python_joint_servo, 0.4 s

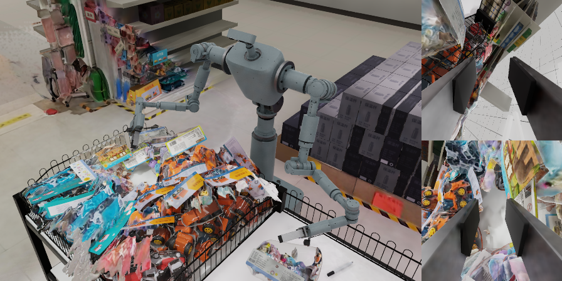R joints 130 -76 -50 -81 64 87 -20, 522 -461 215, 66 58 -48, 3 -66 -75, 32. L joints -140 -83 33 -78 -70 92 -43, 581 594 283, 84 -54 -10, 40 46 79, 40. Camera 1531 1061 1458, -61 -56 -56, -67 74 0
right.servo_j([2.263, -1.328, -0.876, -1.408, 1.112, 1.518, -0.346])
right.gripper.move(0.032)
left.servo_j([-2.443, -1.448, 0.569, -1.363, -1.223, 1.597, -0.742])
left.gripper.move(0.040)

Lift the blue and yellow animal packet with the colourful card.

right.servo_j([2.268, -1.331, -0.869, -1.324, 1.123, 1.487, -0.426])
right.gripper.move(0.033)
